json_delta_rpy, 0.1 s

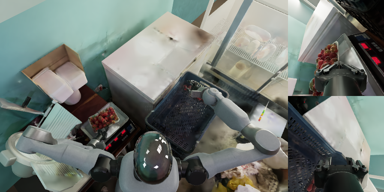R 610 -283 382, 73 26 -63, 67 -5 75, 49. L 339 296 181, 81 -26 -52, -58 -33 -74, 4. Camera -130 39 1449, 51 0 -86, 3 -100 2

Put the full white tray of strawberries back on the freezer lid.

{"right": {"grip": 0.49}, "left": {"position": {"x": 0.2, "y": 0.4, "z": 0.3}, "grip": 0.00}}
